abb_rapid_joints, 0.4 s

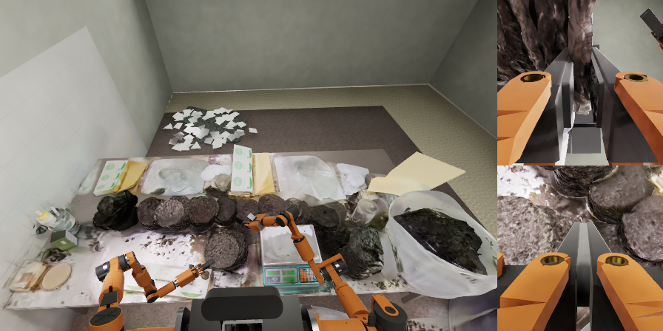R joints 143 -92 -116 -84 36 92 -11, 536 10 360, 41 50 -76, 76 -64 -1, 0. L joints -135 -63 -106 -59 92 96 98, 388 201 212, 50 -87 0, 0 0 100, 9. Camera -60 -20 1447, 69 0 -73, -3 -100 -3
T_ROB_R: MoveAbsJ [142.7,-91.7,-116.4,-84.0,35.8,91.6,-10.8], vmax, fine, tool0;
T_ROB_R: g_MoveTo 0.0;
T_ROB_L: MoveAbsJ [-134.7,-62.5,-106.1,-58.7,91.6,96.3,98.0], vmax, fine, tool0;
T_ROB_L: g_MoveTo 8.8;

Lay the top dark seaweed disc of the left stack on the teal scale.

T_ROB_R: MoveAbsJ [144.2,-91.1,-115.1,-85.4,36.5,94.1,-10.2], vmax, fine, tool0;
T_ROB_L: MoveAbsJ [-138.1,-61.3,-105.0,-63.9,92.4,96.2,100.1], vmax, fine, tool0;
T_ROB_L: g_MoveTo 7.4;
